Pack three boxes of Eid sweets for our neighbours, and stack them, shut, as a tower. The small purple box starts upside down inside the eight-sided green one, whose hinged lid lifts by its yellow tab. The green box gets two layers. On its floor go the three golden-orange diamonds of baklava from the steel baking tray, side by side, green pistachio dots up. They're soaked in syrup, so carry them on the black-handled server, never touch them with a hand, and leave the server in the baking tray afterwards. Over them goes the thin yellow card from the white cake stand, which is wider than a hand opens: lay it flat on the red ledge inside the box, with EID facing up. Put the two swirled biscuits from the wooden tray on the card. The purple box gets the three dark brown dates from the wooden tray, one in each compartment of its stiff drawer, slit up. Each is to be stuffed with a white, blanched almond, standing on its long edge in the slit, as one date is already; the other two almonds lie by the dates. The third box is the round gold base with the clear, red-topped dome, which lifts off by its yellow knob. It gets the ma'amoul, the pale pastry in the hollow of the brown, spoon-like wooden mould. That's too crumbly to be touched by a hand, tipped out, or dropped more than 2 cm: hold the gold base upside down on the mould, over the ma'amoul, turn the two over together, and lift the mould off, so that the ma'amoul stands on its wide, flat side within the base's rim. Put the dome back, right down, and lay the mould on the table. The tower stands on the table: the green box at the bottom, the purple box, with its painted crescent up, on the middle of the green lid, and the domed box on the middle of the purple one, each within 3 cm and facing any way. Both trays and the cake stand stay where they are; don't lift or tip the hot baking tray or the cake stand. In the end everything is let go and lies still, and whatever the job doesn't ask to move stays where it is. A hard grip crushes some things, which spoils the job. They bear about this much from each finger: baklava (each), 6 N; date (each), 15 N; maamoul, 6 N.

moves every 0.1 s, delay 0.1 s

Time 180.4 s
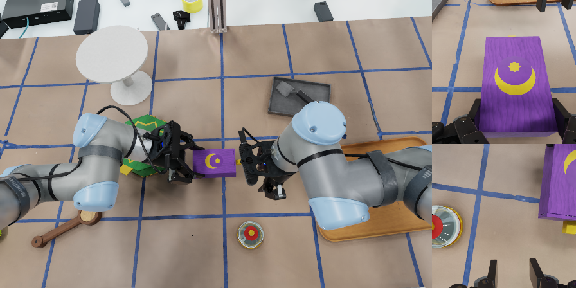C566 R519677297480598497478498598036 L481680315571571502503500400071

R496498424505478482500 L414470531
R497501435504481485500 L407478533
R498501455503487489500 L404486534
R499501471502492493500 L402492535
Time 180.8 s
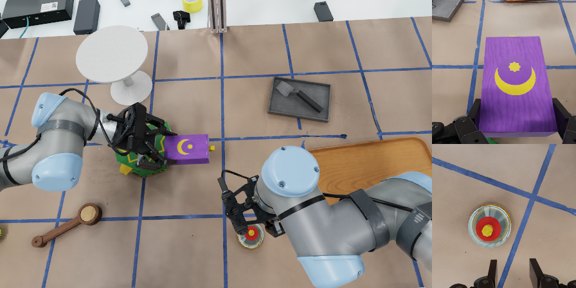C566 R518676278496600499460499592036 L462672323571571502503500400071

R500500484501496496500 L406502534
R500500492 L411510532
R500499497 L432520524
L451528517
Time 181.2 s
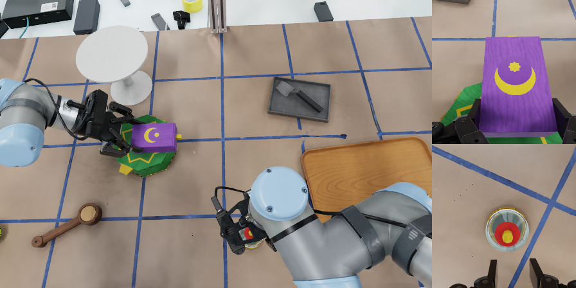C566 R518677273500600500455500589036 L440672331571571502503500400071

L471526510
L484521505
L491514503
L495508501
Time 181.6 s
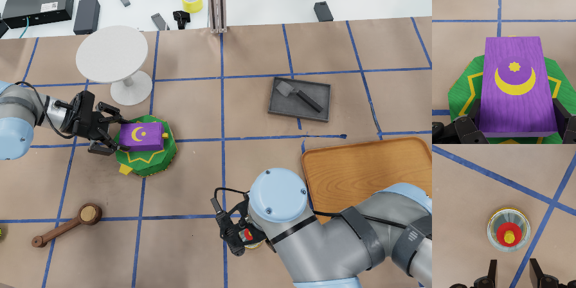C566 R518677273501600500455501589036 L431678334571571502503500400071

L497504501500500500514
L499502500500500500514
L499501500500500500514
L499501500500500500514
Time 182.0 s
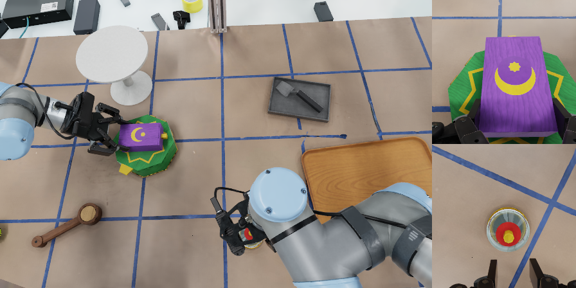C566 R518676273501600500455500590036 L430679334571571502503500400071

L499501500500500500514
hold
hold
hold
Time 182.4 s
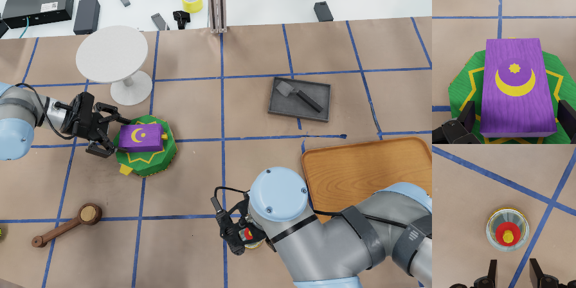C566 R518676273500600500455500590036 L430679334571571502503500400085

hold
R494507495
R488513491
R485521488
R484528487
R487530490
R491531493
